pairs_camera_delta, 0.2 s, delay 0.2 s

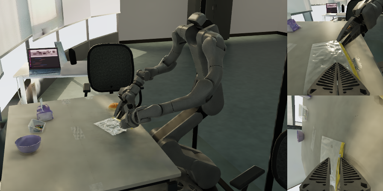R -168 134 1981, -48 81 -34, 42 55 72, 30. L -133 185 1869, -39 27 88, 89 -14 43, 0. Camera 834, 0 -94 -34

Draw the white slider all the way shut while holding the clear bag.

R: position x=-14 y=-7 z=+10 rotation rx=+0.2 ry=+1.2 rz=+1.1 grip=-1 | L: position x=+6 y=+11 z=+2 rotation rx=-0.5 ry=+0.3 rz=-1.4
